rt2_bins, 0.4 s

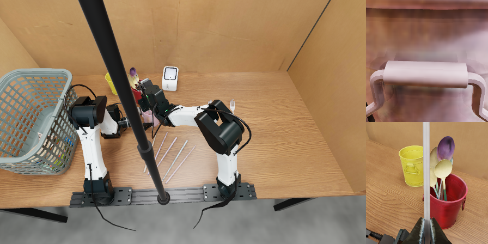R 413 107 191, 79 52 -33, 55 -83 1, 4. L 390 99 35, 32 -93 -14, -94 -33 2, 88. Camera -181 -49 852, 55 -3 -84, -4 -100 1

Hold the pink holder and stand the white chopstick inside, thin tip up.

0 125 126 120 128 129 128 255 128 128 128 128 128 128 32
